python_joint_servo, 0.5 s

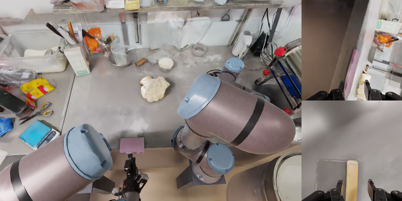R joints 53 -97 138 -135 -88 -10, 375 -436 81, 8 -3 -100, 44 90 1, 48. L joints -57 -68 140 -89 -59 -95, 66 52 29, 97 1 -25, 24 25 94, 37. Camera -143 -31 923, 53 -3 -85, -6 -100 0
right.servo_j([0.928, -1.697, 2.406, -2.350, -1.542, -0.179])
right.gripper.move(0.048)
left.servo_j([-1.002, -1.185, 2.439, -1.550, -1.038, -1.659])
left.gripper.move(0.037)

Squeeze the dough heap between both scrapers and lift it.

right.servo_j([0.934, -1.655, 2.412, -2.384, -1.554, -0.156])
right.gripper.move(0.047)
left.servo_j([-1.015, -1.020, 2.392, -1.509, -1.031, -1.608])
left.gripper.move(0.034)
